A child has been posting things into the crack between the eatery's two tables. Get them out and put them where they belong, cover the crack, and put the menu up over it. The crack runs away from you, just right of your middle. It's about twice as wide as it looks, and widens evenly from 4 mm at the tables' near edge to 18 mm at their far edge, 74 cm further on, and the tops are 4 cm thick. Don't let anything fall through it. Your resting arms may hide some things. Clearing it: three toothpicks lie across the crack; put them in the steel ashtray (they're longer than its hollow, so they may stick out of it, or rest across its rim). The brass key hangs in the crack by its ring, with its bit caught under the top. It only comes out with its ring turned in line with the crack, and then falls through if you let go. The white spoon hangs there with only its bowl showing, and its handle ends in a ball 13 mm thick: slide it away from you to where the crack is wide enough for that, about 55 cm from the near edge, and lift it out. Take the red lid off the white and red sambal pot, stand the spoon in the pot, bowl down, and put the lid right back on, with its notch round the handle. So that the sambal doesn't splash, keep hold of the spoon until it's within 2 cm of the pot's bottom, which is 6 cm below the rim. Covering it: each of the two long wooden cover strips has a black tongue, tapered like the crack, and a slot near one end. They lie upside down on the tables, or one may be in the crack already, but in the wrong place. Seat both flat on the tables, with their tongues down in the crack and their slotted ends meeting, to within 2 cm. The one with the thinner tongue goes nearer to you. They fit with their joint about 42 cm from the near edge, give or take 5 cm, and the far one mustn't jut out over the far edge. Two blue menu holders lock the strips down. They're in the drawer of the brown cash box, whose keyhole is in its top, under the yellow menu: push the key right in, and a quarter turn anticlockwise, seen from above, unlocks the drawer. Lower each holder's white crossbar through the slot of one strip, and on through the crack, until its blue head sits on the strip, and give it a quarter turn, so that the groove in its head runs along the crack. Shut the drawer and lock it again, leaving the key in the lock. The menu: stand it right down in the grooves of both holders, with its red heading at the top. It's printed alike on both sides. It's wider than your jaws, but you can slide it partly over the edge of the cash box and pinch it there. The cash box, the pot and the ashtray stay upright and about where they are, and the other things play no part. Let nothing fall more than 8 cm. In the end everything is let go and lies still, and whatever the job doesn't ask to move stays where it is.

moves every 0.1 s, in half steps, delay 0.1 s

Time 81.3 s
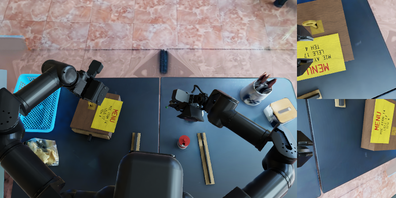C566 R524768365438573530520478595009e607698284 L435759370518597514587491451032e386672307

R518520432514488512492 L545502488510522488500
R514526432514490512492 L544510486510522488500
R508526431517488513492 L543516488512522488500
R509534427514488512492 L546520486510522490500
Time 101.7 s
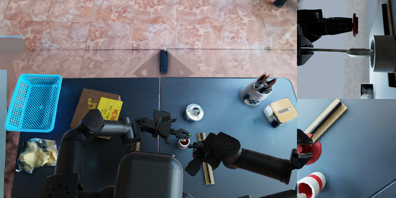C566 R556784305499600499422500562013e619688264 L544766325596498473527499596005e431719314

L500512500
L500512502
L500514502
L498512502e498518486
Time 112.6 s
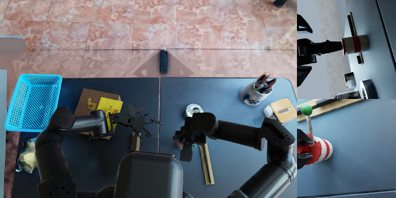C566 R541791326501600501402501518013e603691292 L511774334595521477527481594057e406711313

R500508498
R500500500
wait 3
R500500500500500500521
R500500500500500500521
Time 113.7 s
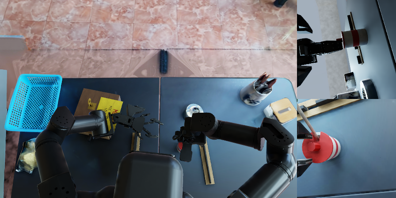C566 R541792326501600501402501518033e603691292 L511774334595521477527481594057e406711313

hold
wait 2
R500484500
R500468500
R496432503
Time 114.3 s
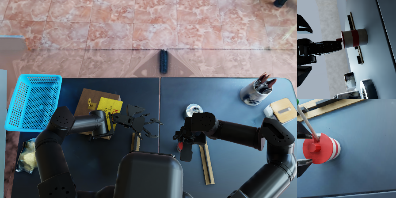C566 R541789325502600500402502518033e604689291 L511774334595521477527481594057e406711313

R496404503
R500394502500494502500
R506398497498490502500
R527436479498492502500
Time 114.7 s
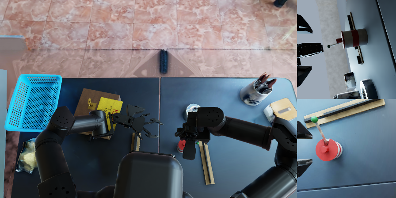C566 R542771324502600498401502515033e608683287 L511774334595521477527481594057e406711313

R544470464498492502500
R548492453496494501500
R548496453496494501500
R550498450494494501500
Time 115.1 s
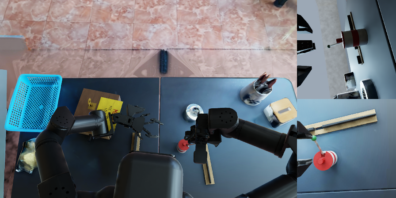C566 R551767316501600496400501510033e614680278 L511774334595521477527481594057e406711313

R554500448494494501500
R552510450496492501500
R550520450496492501500
R537520459494494501500
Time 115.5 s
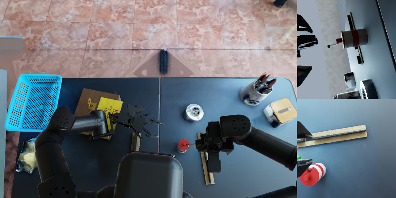C566 R562769307501600493400501504033e619680268 L511774334595521477527481594057e406711313

R528536464494496501500
R527554471494494501500
R525554471494494501500
R518558478494494501500
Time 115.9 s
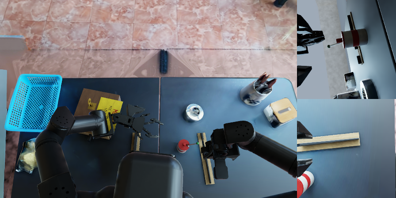C566 R567777301501600490400501500033e620682265 L511774334595521477527481594057e406711313

R513562483494494501500
R511560484494496499500
R509546484494496499500
R506538489
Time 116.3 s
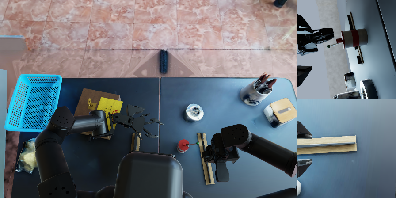C566 R570788299501599487400500496033e619685267 L511774334595521477527481594057e406711313

R504532491
R504526491498498500500
R503520493
R503516495
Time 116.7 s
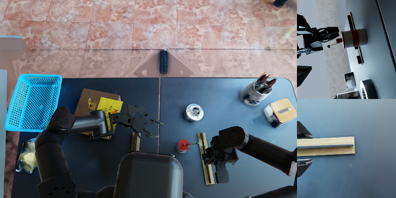C566 R571793298501599486400500495033e618686269 L511774334595521477527481594057e406711313

R501514494498498500500
R501514496
R499512496
R501512496
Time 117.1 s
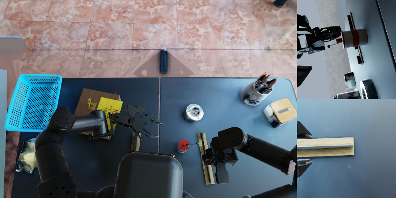C566 R572796297501599485400500494033e618687270 L511774334595521477527481594057e406711313

R499512496498498500500
R500508498
hold
hold
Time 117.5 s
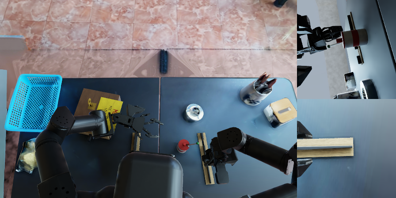C566 R572797297501599485400500494033e617688271 L511774334595521477527481594057e406711313

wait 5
R502510500
R502520500500498500500
R504532497
R504534497500498500500
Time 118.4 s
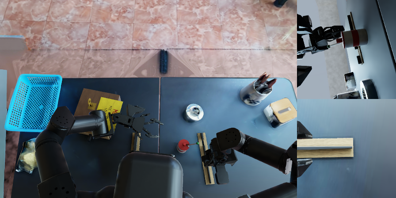C566 R572802297501599485400500492033e616689272 L511774334595521477527481594057e406711313

R503532495
R502524498
R500520500
R500516500
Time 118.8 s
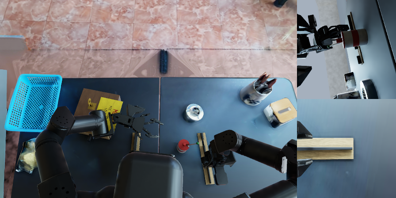C566 R572806296501599485400500492033e615691274 L511774334595521477527481594057e406711313

R500514500500498500500
R502512500
R500510502
R500510500
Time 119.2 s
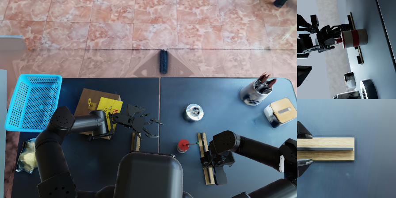C566 R572808296501599484400500491033e614692275 L511774334595521477527481594057e406711313

R500512500
R500508500
hold
hold
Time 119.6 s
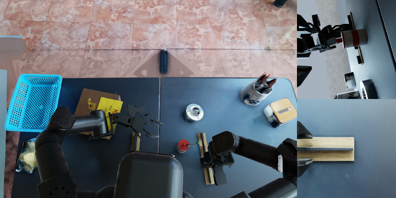C566 R572810296501599484400500490033e614693275 L511774334595521477527481594057e406711313

hold
R500500502500502500467
R500500502500500500467
R500500500500500500478
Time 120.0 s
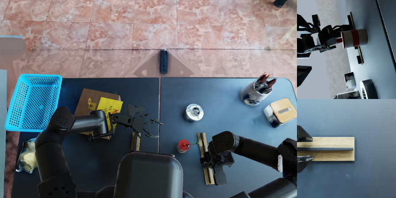C566 R572810296501599484400500491007e614693275 L511774334595521477527481594057e406711313

R500500500500500500494
R500500500500500500494
R500500500500500500494
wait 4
R500476500 L508490509492498501506
R500454500 L516480520486496501506
R501428514505498505494 L528462533475494498505
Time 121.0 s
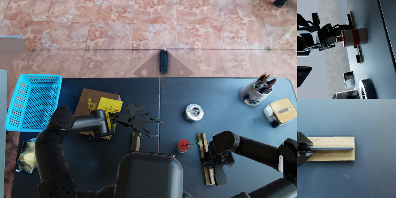C566 R573806295502599483400500491007e615691273 L512772336595520478525486596062e407710313

R501414528510496510494 L538450544467492498500
R507422548520492521494 L541440549465492498500
R507438562525488528494 L541440549465494498500
R516444564525486528494 L542440551465492498500
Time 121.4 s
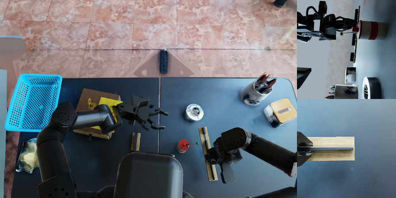C566 R573792302489599494402488484007e619685265 L520762346597514479519511597063e410707316

R514444565525486528494 L542442551465492498500
R514444565525488528494 L535448547469492497500
R513444563525488528494 L532454541473494499500
R515446562525486526494 L516474523486496501500
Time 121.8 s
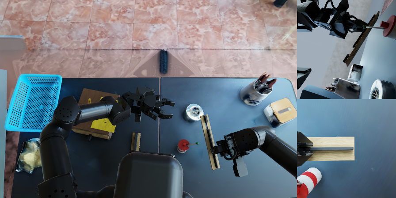C566 R575782314467594507409471470006e622681257 L527753355598509482514534593063e414704319

R515446562523488526494 L506488509
R512466543515494516494
R514466542517494515494
R511456549521488525494
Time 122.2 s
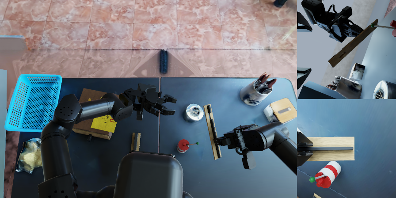C566 R576775322452587515417462459006e623680253 L528751356598508483514534593063e415703320

R515466540515494516494
R513468540515494516494
R509456549519490525494
R515470538515494516494
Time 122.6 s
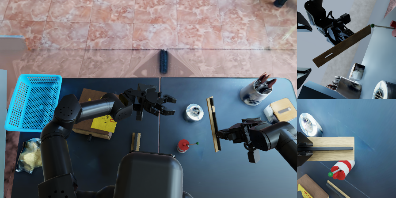C566 R578767331438575521427455448006e623680252 L528751356598509483513534593063e415703320

R506476533515494516494
R493470540519488525494
R479478540523486526494
R463490533523488526494
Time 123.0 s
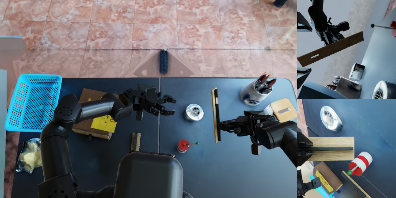C566 R577761339426562526439453437006e622681254 L528751356598509483513534593063e415703320

R441502521519486529494
R434510516519486529494
R458512506511492516494
R458512506511492516494
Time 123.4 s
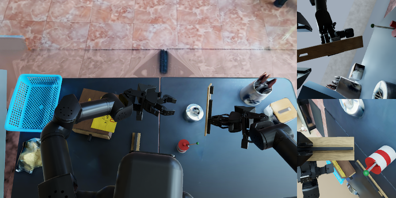C566 R565761343413542526454452425006e620685261 L528751356598509483513535593063e415703320

R444506514518488523494
R455508508511490516494
R456512506509492517494
R446506516518490523494
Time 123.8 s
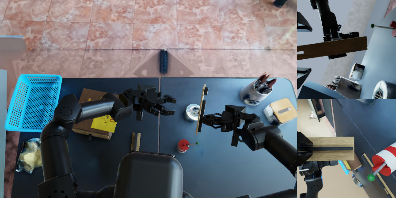C566 R555761346406527523467456417006e618690268 L528751356598509483513535593063e415703320

R453508509513490516494
R463510507509492515494
R466502512511494516494
R459506509511492516494
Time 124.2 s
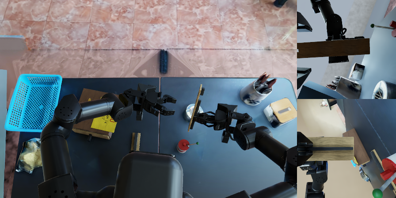C566 R548762348403515520476459412006e614696273 L528751356598509483513535593063e415703320

R471506507508494513494
R477504508508496509494
R481500508507498507494
R483498507505498507494
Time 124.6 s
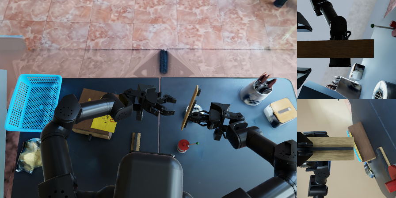C566 R542763349402507517482463409006e610701277 L528751356598509483513535593063e415703320

R487500504505498505494
R489500504505498505494
R489498504503498506494
R489498506503498506494
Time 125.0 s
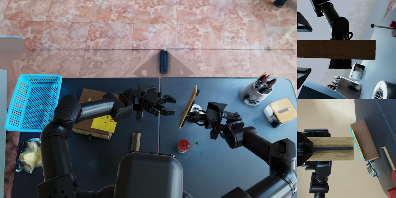C566 R540763349401503515485464408006e608704279 L528751356598509483513535593063e415703320

R489498506505498505494
R493500505
R496500503
hold
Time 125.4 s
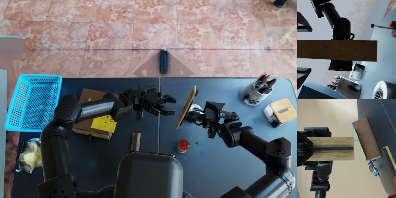C566 R538763350401501514486466407006e607705280 L528751356598509483513535593063e416703320

R500496502
R500496502
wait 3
L510500498
L522502496502502500500
L533502494
L534500496504500499500
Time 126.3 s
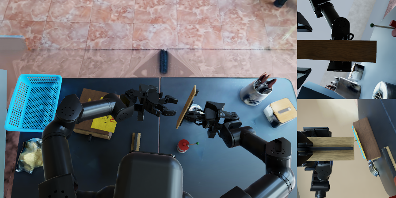C566 R538763350401501514486466407006e607706280 L531752355598509482514534593063e417703320

L530500499
L524498498
L520498498
L516498501
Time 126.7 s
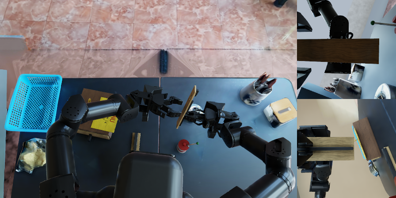C566 R538763350401501514486466407006e607706280 L536752354598509482514533593063e421704320

L516500499
L516500499
L518498499
L514498501
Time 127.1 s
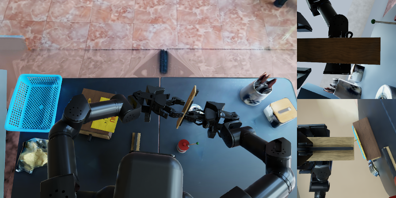C566 R538763350401501514486466407006e607705280 L539752354598509482514533593063e423705321

L507498503
hold
hold
hold
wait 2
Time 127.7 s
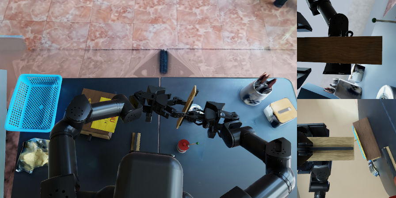C566 R538763350401501514486466407006e607705280 L540752354598509482514533594063e424705321

hold
hold
L500498500500502502460
L500498500500502502460
L500498500500500500460
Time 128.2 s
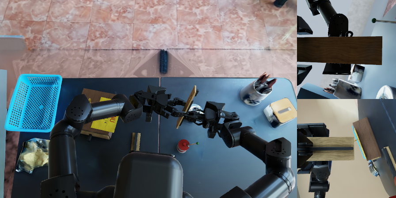C566 R539763350401501514486466407006e607705280 L540752354598510482514533593044e424705321

L500500500500500500460
L500500500500500500460
L500500500500500500460
hold
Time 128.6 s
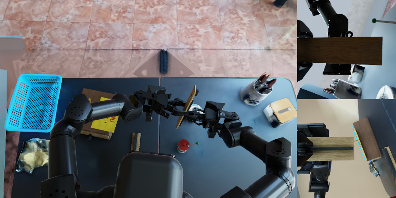C566 R539763350401501514486466407006e607705280 L540752354598510482514533593044e424704321

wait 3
R500500500500500500524
R500500500500500500524
R500500500500500500520
R500500500500500500506
hold
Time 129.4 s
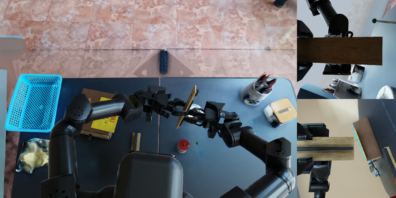C566 R539763350401501514486466407029e607705280 L540752354598509482514533593044e424704321

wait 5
R502500500
R524500496 L498504498499496504490
R546500494 L495508497497494507490
R566502494 L488516490492488514490
R570504493 L485524486489484518490
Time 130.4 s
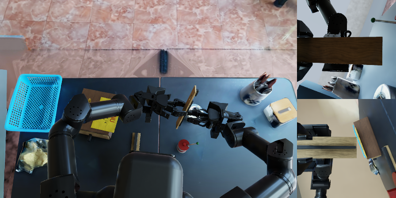C566 R545762349401500513488466407029e608705279 L539754354598514487507536593044e421703321

R544504498 L480528479488482523490
R516504501 L479530475486480525490
L479530473484478525490
L481530473484478525490
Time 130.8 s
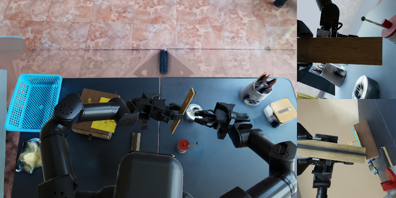C566 R551762348401501514487466407029e609705278 L535761351595531501485544589044e415699321

L479530473486480525490
L477532476487480527490
L477532476485478527490
L479530475484478525490
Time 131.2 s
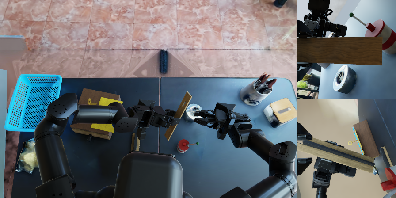C566 R551762348401501514486466407029e609705278 L530768348586549512462547579044e411696320

L479530475486478525490
L479532475487478527490
L479530475486478525490
L481530475486480525490
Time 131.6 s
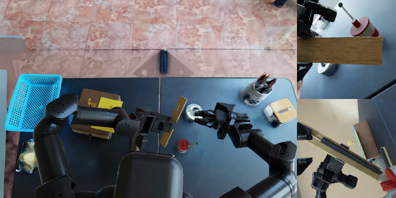C566 R551762348401501514486466407029e609705278 L525776344572566521440545566044e412695321

L481530475484478525490
L483530475484478525490
L483530475486478525490
L484530477486478525490
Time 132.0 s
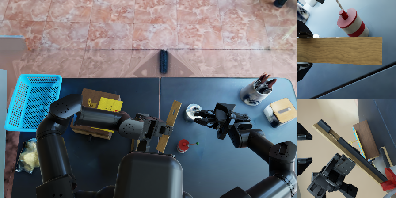C566 R551762348401501514486466407029e609705278 L519783339551583524420536547044e416696322

L483530475486478525490
L484530477486478525490
L482530479486478525490e534508506
L480532481486476525490e535510504
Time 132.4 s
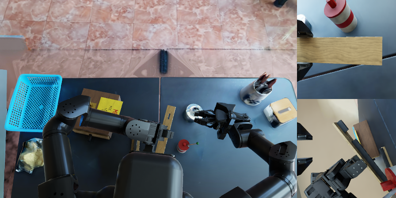C566 R551762348401501514486466407029e609705278 L516789335534592522409526532044e421698322

L478534482486476525490
L478534482484476525490
L480532481486478525490
L483528485488480523490
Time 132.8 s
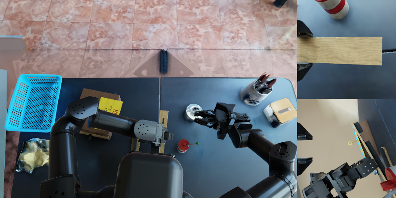C566 R551762348401501514486466407029e609705278 L511796332512598517401510514044e427701322

L490520488491486516490
L497518494495492507490
L500518498498496502490e503526491
L497518496498496502490e500528490
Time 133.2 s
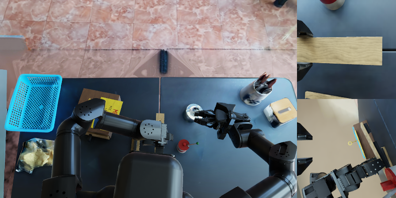C566 R551762348401501514486466407029e609705278 L509800330504599513400503507044e431704322

L497516496
L498512500498498502490
L500510500
L499510496
